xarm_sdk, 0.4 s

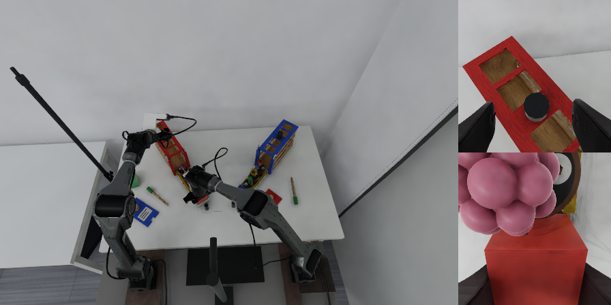R 287 86 39, 5 2 -100, 54 -84 1, 45. L 525 253 206, 71 -6 -70, -9 -100 0, 61. Camera -150 -37 1032, 56 -1 -83, -4 -100 -2
right.set_servo_cartesian([287.1, 86.2, 38.8, 179.3, -2.8, 32.6])
right.set_gripper_position(435)
left.set_servo_cartesian([524.6, 252.9, 205.9, -179.7, -45.5, -5.2])
left.set_gripper_position(583)

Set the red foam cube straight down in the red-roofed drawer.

right.set_servo_cartesian([288.2, 88.2, 36.7, 179.4, -3.0, 32.6])
right.set_gripper_position(425)
left.set_servo_cartesian([524.4, 252.8, 205.6, -179.7, -45.5, -5.2])
left.set_gripper_position(571)
